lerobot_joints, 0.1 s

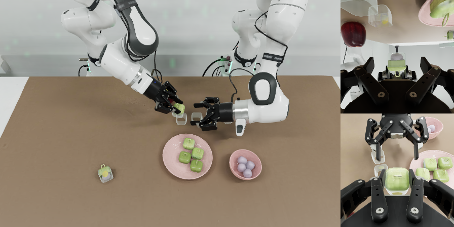R joints 13 1 21 -132 87 150 -113, 472 1 147, 19 77 -61, 97 -25 -1, 45. L joints -3 17 -15 -121 -73 110 -45, 486 56 118, -21 -91 -36, 97 -23 2, 88. Camera 1042 -65 880, -59 3 -81, 3 100 2
{"right_j1.pos": 13.0, "right_j2.pos": 1.3, "right_j3.pos": 21.2, "right_j4.pos": -132.3, "right_j5.pos": 86.5, "right_j6.pos": 149.7, "right_j7.pos": -113.2, "right_grip.pos": 52, "left_j1.pos": -3.2, "left_j2.pos": 17.1, "left_j3.pos": -15.4, "left_j4.pos": -120.8, "left_j5.pos": -72.8, "left_j6.pos": 109.7, "left_j7.pos": -44.7, "left_grip.pos": 100}

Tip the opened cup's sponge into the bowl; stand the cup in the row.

{"right_j1.pos": 14.1, "right_j2.pos": 5.3, "right_j3.pos": 22.1, "right_j4.pos": -127.8, "right_j5.pos": 89.3, "right_j6.pos": 151.1, "right_j7.pos": -115.9, "right_grip.pos": 22, "left_j1.pos": -4.0, "left_j2.pos": 18.1, "left_j3.pos": -15.4, "left_j4.pos": -119.3, "left_j5.pos": -70.8, "left_j6.pos": 110.8, "left_j7.pos": -46.9, "left_grip.pos": 100}
